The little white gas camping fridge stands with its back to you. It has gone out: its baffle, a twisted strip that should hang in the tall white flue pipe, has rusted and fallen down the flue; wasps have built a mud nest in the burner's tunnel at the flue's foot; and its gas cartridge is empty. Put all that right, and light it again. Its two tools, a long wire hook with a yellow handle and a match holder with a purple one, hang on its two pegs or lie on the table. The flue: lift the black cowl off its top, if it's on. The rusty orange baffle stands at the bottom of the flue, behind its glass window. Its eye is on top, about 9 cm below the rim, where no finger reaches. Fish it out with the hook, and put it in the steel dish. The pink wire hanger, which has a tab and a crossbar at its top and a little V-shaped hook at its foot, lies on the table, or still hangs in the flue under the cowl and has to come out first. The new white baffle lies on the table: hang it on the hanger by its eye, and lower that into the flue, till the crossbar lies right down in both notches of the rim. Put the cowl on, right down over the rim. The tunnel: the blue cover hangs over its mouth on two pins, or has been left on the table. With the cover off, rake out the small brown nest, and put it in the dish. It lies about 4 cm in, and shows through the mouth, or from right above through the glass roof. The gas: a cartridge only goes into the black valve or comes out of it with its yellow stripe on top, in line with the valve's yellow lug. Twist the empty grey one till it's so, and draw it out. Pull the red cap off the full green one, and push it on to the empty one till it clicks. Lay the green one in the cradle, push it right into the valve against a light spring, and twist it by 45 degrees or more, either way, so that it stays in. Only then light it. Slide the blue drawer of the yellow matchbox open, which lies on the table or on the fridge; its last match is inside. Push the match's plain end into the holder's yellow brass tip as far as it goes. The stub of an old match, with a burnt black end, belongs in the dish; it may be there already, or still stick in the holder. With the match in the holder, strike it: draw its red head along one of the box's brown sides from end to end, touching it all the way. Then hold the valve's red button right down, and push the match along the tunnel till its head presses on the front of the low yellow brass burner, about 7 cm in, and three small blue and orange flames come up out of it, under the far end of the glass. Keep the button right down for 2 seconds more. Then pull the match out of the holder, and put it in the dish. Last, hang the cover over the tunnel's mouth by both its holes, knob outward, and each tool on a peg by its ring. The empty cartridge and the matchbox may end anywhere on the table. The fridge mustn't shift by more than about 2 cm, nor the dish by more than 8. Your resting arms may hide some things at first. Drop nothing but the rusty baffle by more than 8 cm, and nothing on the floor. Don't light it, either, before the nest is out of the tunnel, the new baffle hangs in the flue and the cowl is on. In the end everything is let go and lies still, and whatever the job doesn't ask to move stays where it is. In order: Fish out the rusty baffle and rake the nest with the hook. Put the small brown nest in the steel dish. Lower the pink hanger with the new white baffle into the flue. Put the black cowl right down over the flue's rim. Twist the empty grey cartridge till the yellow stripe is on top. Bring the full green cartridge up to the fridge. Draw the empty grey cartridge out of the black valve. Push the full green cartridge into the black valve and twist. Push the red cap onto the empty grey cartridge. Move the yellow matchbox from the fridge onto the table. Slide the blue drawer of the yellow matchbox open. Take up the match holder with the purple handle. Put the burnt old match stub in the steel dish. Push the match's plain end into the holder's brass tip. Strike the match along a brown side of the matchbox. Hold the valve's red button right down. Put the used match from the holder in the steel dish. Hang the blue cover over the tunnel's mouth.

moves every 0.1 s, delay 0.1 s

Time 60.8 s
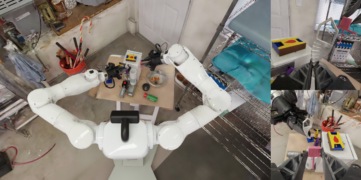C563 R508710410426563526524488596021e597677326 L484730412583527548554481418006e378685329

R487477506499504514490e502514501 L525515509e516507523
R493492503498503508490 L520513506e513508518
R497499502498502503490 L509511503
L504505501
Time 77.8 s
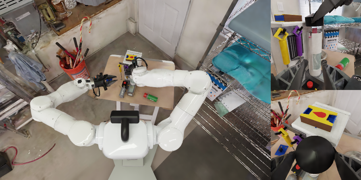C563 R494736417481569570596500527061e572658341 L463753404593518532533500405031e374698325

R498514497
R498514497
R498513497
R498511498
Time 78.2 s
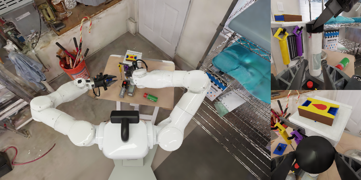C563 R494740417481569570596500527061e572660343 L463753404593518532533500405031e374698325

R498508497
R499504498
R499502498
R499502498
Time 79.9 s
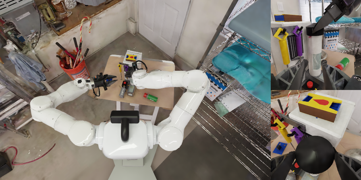C563 R494743417480569569596500527062e571661343 L463753404593518532533500405031e374698325

R500498500500500500516
R500497501
R500497501
R500497501
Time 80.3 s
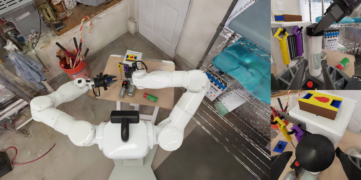C563 R494743416480570569596500527079e571661343 L463753404593518532533500405031e374698325

R500497502
R500497502
R500497502
R500497502
R500497502
R500497501
R500498501
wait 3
R503491494 L500506498494497501500
R505483487 L501512496488494503500
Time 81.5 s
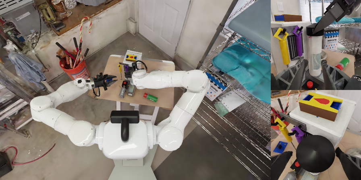C563 R494742416480570569596500527079e572660342 L463754404593519532533499406031e374698324

R508479479499498499500 L502520492477489506508
R512479475498496497500 L503526489469484508508
R521505476493490492500 L504527486466483508510
R527530478489484487500 L504528485465483508506
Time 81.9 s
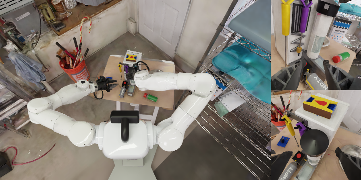C563 R497737407480573565594497533079e577657337 L464765400583542537552469420039e372697322

R533548479486482484493e518517497 L505529485465483509509
R531550480486481484493e513519502 L508529484466485509506e509501518
R533557480485482484493 L508525487471488508508e511503521
R533558478485481483500 L506529484474490507506
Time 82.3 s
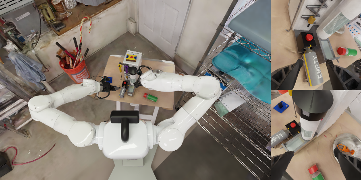C563 R509754399483587545579485559072e583661335 L464776395567569528573446458049e374695325

R532556478485480483494 L504520489482493505500
R531556477484480482500 L505510495490496503500
R527550479486483484495 L503505498495498502500
R523544481488485486500 L502502499
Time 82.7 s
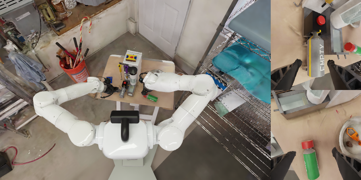C563 R522775391495597523555483582065e580666340 L465783391560578518580444478053e378696331

R516531486492490491500e476497515
R510521490494494494500e476492511
R503506498498496496500
hold
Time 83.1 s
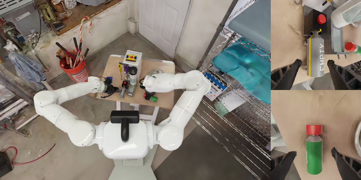C563 R528786386504599513543487589064e573666346 L466783391559579517580444479053e378695331

hold
hold
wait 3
L505508501500500498500
L510516502499500496500
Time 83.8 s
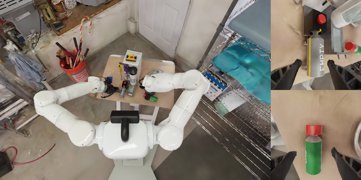C563 R528786386505599513542486590064e572666346 L466783391560578517580444479053e379696332

L514522501499501497500
L515523501499501498500
L514518499
L510513499
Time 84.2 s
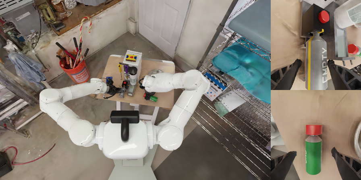C563 R528786386505599513542486590064e572666346 L470791393563576517578441479053e382699337

L506506499500500500460
L503502500500500500460
L500501500500500500460
L499501500500500500461
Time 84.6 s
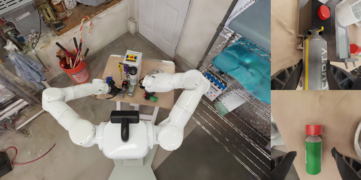C563 R528786386505599513542486590064e572666346 L473792393563576516577440479040e384700339

L499501500500500500461
L499501500500500500461
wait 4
L500500500501500505490
L501499499503500510490
L502499499504500515490
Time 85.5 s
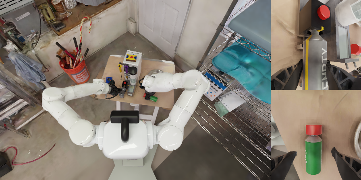C563 R528786386505599513542486590064e572666346 L473793393560578517580444479040e384699339

L502498499504500516490
L502499499504501517490
L502499500504501517490
L502499500504501517490
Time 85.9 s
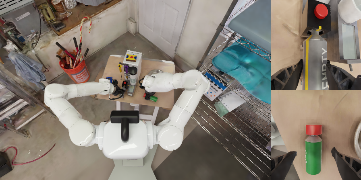C563 R528786386505599513542486590064e572666346 L472793393540589523591465477040e389696344

L503499499505502517490
L502499499505502517490e522497517
L502499499504501517490e523499517
L502500499503501513490
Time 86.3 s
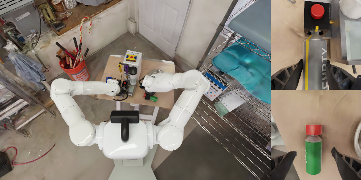C563 R528786386505599513542486590064e572666346 L471793393517594529596490475040e396693350

L501501500502501510490
L501500500501500505490
hold
hold
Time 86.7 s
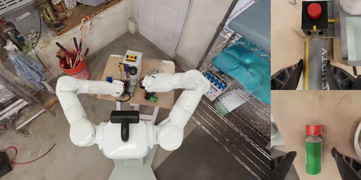C563 R528786386505599513542486590064e572666346 L471793393506595532597502474040e402693353

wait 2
L501499500500500500517
L501499500500501500517
L501499500500501500515
hold
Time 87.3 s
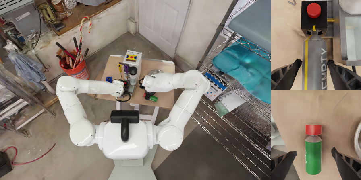C563 R528786386505599513542486590064e572666346 L471793393506595531597502474054e402693354

hold
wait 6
L499489496
L498477493500500499500
L494469498493501488500
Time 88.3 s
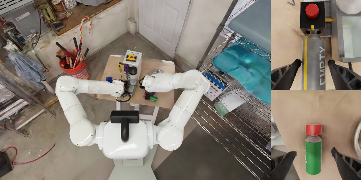C563 R528786386505599513542486590064e572666346 L472792392506595531596502473055e402692353

L490467504486502477500
L481475514483500471500
L479485516481500469500
L478505515480500470500
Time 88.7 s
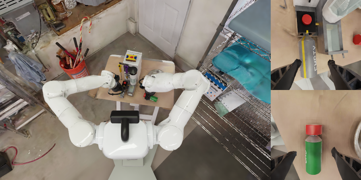C563 R528786386505599513542486590064e572666346 L472780391534593512590471468055e389689344

L480521512480501471500
L485527504484501480500
L491524500488500487500
L498515498494500495500
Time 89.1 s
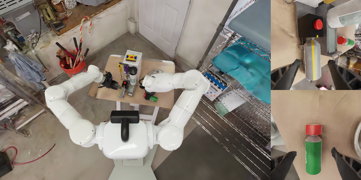C563 R528786386505599513542486590064e572666346 L465782396569571488568430479055e387701342

L500508498e504501504
L501502499
L501498502
L501498502
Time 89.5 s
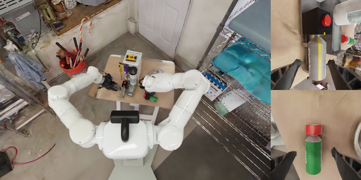C563 R528786386505599513542486590064e572666346 L465785396570569485567428481055e389703343

hold
hold
R501509501495500502500 L507506499
R502518502491500504500 L514512498
R503525502492500503500 L518518494
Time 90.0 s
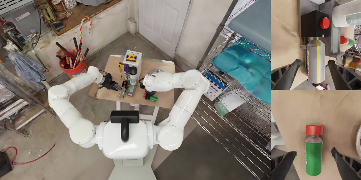C563 R528788386503600509542491590064e571667347 L466786396571569486567428481055e390703344

R502527499495500502500e488513512 L519520493e513501511
R500522497497500501500e488509509 L515516494e512498511
R499515497 L513506499
R497507498499500500460 L507501501500500500460
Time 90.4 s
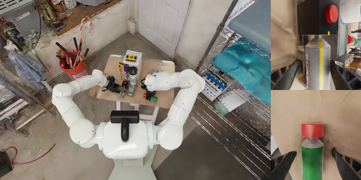C563 R529796387501600503542497591064e568671350 L472792394571569485567428481055e393704347

R499504498499500500460 L502502499499499500460
R499502499500500500460 L500502499499499500460
R500501499500500500462 L499502500500500500461
R500501499500500500462 L499502500500500500461
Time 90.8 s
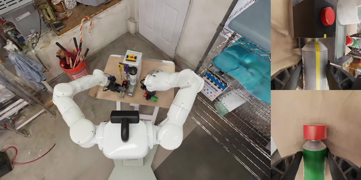C563 R529797387501600503542497591039e567672351 L474792394571569486567428482040e394704348

R499501498499500501462 L500502499500500501461
R499501498
hold
hold
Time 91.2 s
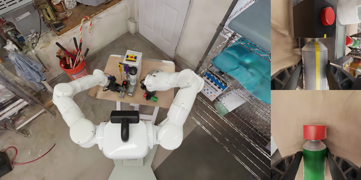C563 R529797387501600502542498591039e567672351 L474792394571569486567428482040e394704348

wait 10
L501500500501500506490
L502499500503500511490
L502499500505501516490
L502499499505501518490
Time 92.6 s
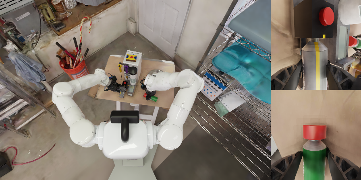C563 R529797387501600502542498591039e567672351 L473792394563577488575436481040e395701349

L502499499505501518490
L502499499505501518490
L502499499505502518490e521477512
L502500499505502519490e524478513
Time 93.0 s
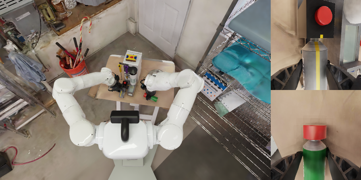C563 R529797387500600502542498591039e567672351 L473793395541591494588459478040e399693351

L501500500504502516490
L500500500503502512490
L501500499502501506490
hold
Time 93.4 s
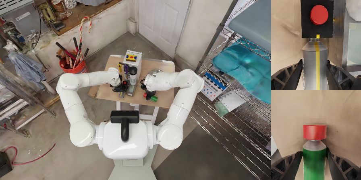C563 R529797387500600502542498591039e567672351 L472793395522598499594479475040e406688355

hold
hold
hold
L500500496
L499500493
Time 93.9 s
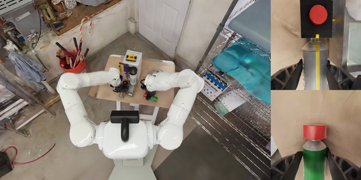C563 R529797387500600502542498591039e567672351 L472793395520598500595480474040e406687355

L498500491
L497500491
L498500494
L498501497
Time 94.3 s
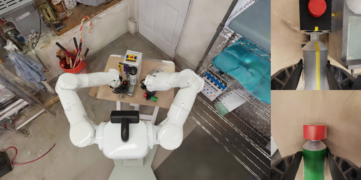C563 R529797387500600502542498591039e567672351 L472793392521598500595480474040e405687354

hold
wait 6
R500491500 L499486496
R499481500 L498472492
R489467502501501512490 L492470505512501496490
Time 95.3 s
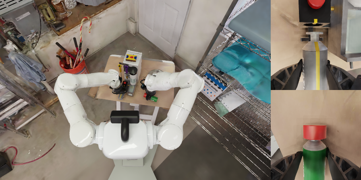C563 R529796386500600501542499591039e569671350 L471790389521598498594480474040e403686353

R478458503502501523490 L486476518523501493490
R474453505503503531490 L477486523530500490490
R470453505503504535490 L474491528535501488490e448524455
R470454504502504537490 L473495526535501487490e453532453
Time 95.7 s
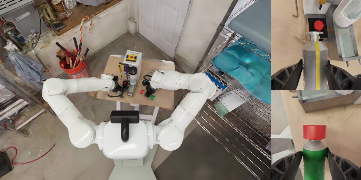C563 R519781386467594503541512590039e580668340 L467783397531590531591481462040e389685343

R470455503502503537490 L472499523534500487490
R470456502501504537490e534531475 L475502516534500487490
R471459501500504536490e527535481 L480502512534500488490
R473462500500504536490 L486506506533501489490
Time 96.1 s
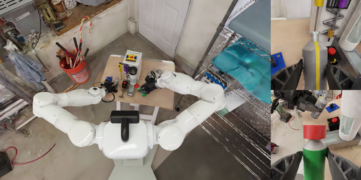C563 R504762387424564507532528591039e594675330 L459779408548553570586487451040e377697330

R473464499499503536490 L491509501533502489490
R474467498499503533490 L496525496521502493490e514541512
R477473498499502529490 L502540494510502497490e516541510
R483484497498501519490 L501537493
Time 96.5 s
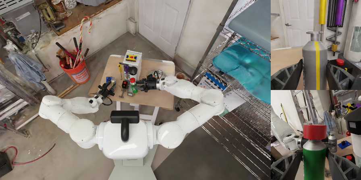C563 R493745388403519512519538591039e597686329 L455780411554513583584497446040e379709331

R488492497498500511490 L503531492
R493495498499500506490e499510502 L504511498
R497498500e501507500 L502503501e500506497
L501501501500500500516e498504496
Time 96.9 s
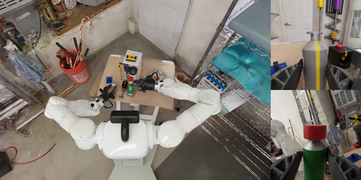C563 R489741388401504512513541590039e596691331 L456789410555512583584497445040e382716333

L498503499499499500516
L498501500500499501514
hold
L498499501
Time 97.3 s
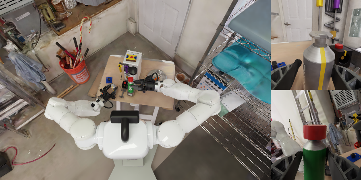C563 R489741388401504513513542590039e597692331 L456789409555513583584497445054e382717332

L498499501
hold
hold
hold
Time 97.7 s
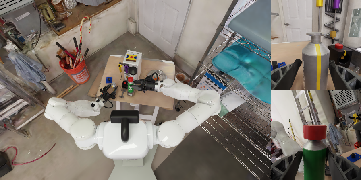C563 R489741388401504513513542590039e597692331 L456789409554513583584497445054e382717332

hold
hold
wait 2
L495496493
L489492485
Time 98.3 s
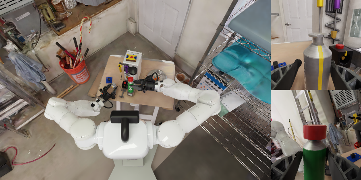C563 R489741388401504513513542590039e597692331 L455789409554512583584498445054e381716331

L478484478499502499500
L469478475498503498500e471482455
L475470482495512492500e474481454
L485471483491521487500
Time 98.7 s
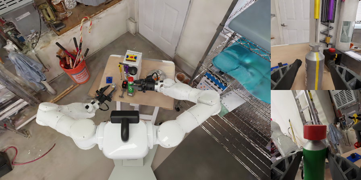C563 R489741388401504513513542590039e597692331 L450782400562512578579493439054e374712322

L508463484492526481500
L528453483493528476500
L541451480496527474500
L545454480498524475500
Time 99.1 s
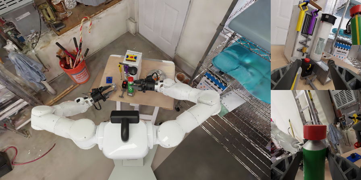C563 R489741388401504513513542590039e597692331 L455768392586500551548468419054e372709317

L550465479499521476500
L552471480501518477500
L550485482501513482500e522530524
L545495486500509488500e521529517
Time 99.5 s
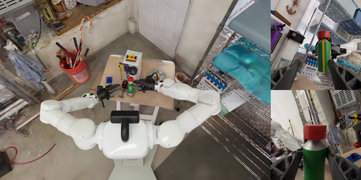C563 R489741388401504513513542590039e597692331 L473751386591469527513459410054e378714327

L526506488498505494500
L511505493498502498500
L502502498
hold
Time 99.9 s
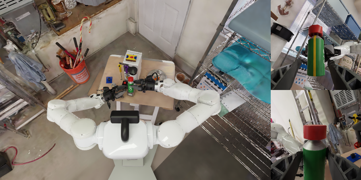C563 R489741388401504513513542590039e597692331 L482751382590463522505458410054e382721330

hold
hold
L509497502500503498500
L517495505500506497500
L525491506500506497500
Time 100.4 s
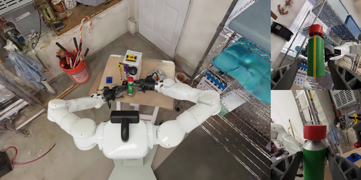C563 R489741388401504513513542590039e597692331 L483751383590462520502457410054e383721331

L527490505500505498500
L521490504501503498500
L515492503
L508495501500500500460
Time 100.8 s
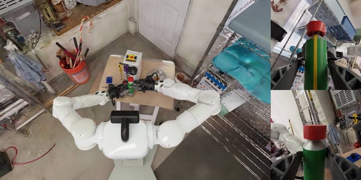C563 R489741388401504513513542590039e597692331 L491748384590460516497457410054e388723336

L504496500500500500460
L501498501500500500460
L501499501500500500461
L501499501500500500461
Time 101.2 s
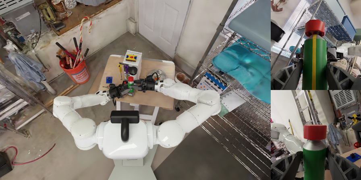C563 R489741388401504513513542590039e597692331 L493748384590460516497457410040e388723337

L500499501500500500461
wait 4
R500500499500499500520
R500500499500499500520
R500500499500500500517
R500501501
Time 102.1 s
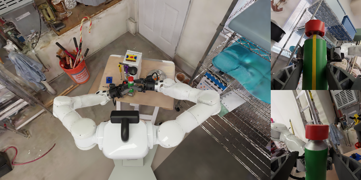C563 R489741387401504512513542590057e596692331 L493747385590460516497457410040e388722337

hold
hold
hold
R501497502500497494500
R501494504499494489500
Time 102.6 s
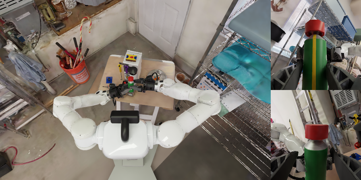C563 R489741387401506512513542590058e596691331 L493747385590460516497457410040e388722337

R500485508499491485500
R500482510499490481500
R499479511500489480500
R498479511500489481500
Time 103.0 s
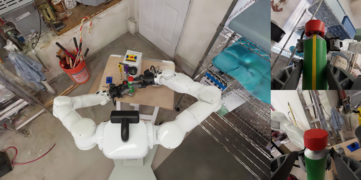C563 R489738389404529498511544589058e594683333 L493747385590460516497457410040e388722337

R497484509500492486500
R497488506501494491500e489489508
R499495503501497496500e496498504
R500499502
